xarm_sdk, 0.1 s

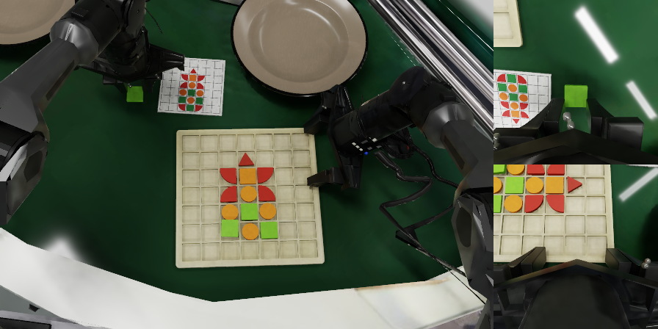R 360 -107 21, -8 50 -86, 99 16 0, 76. L 427 189 42, 5 0 -100, -17 99 -1, 24. Camera -7 -1 865, 37 0 -93, 12 -99 5
right.set_servo_cartesian([360.4, -106.5, 20.7, 179.8, -30.2, 99.6])
right.set_gripper_position(774)
left.set_servo_cartesian([427.3, 189.1, 42.5, -179.5, 3.1, -170.4])
left.set_gripper_position(242)

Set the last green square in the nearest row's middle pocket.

right.set_servo_cartesian([352.9, -107.3, 3.8, 182.3, -29.6, 98.5])
right.set_gripper_position(770)
left.set_servo_cartesian([407.5, 168.2, 48.6, -179.8, 4.1, -169.7])
left.set_gripper_position(122)
